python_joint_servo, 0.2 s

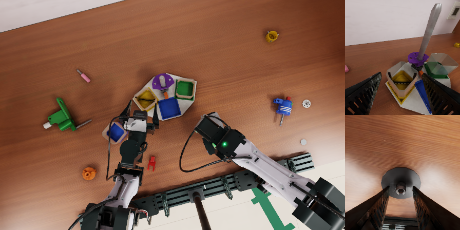R joints 37 86 40 -44 -1 29, 171 -120 21, 0 -1 -100, 14 -99 1, 46. L joints -23 97 16 64 -1 -1, 353 99 98, 89 -37 -26, -38 -92 1, 83. Camera 263 22 888, 4 -1 -100, -26 -97 0
right.servo_j([0.639, 1.507, 0.703, -0.776, -0.014, 0.501])
right.gripper.move(0.046)
left.servo_j([-0.404, 1.696, 0.287, 1.119, -0.009, -0.010])
left.gripper.move(0.083)

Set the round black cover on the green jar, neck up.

right.servo_j([0.639, 1.507, 0.701, -0.774, -0.014, 0.501])
right.gripper.move(0.042)
